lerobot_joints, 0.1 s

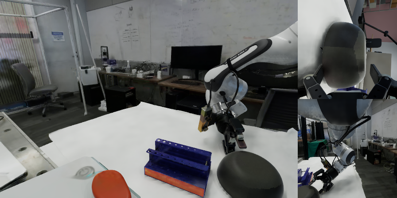R joints -36 48 25 -94 16 80 123, 449 19 52, -65 67 -37, -23 29 93, 88. Camera 317 522 407, 71 -63 -32, -67 -74 -3
{"j1.pos": -36.3, "j2.pos": 47.8, "j3.pos": 25.0, "j4.pos": -93.6, "j5.pos": 16.2, "j6.pos": 79.5, "j7.pos": 122.9, "grip.pos": 100}

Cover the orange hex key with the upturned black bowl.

{"j1.pos": -37.0, "j2.pos": 47.6, "j3.pos": 24.8, "j4.pos": -92.7, "j5.pos": 15.4, "j6.pos": 79.2, "j7.pos": 120.4, "grip.pos": 100}
